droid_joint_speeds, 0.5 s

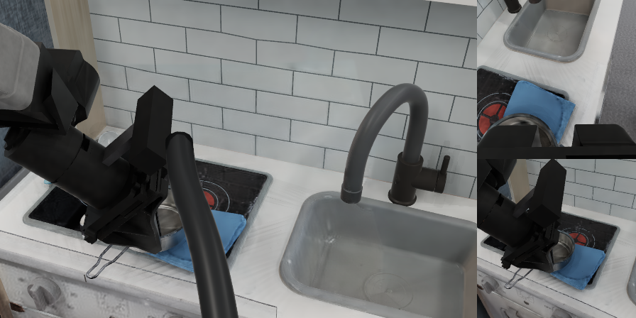R joints 11 91 43 -27 42 77, 293 -27 100, 32 -62 -72, -93 -35 -11, 6. Camera -118 -270 570, 76 26 -60, 32 -95 0

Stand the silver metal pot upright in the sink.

[-0.54, -0.34, -0.18, 0.40, -0.34, -0.90, 1.00]
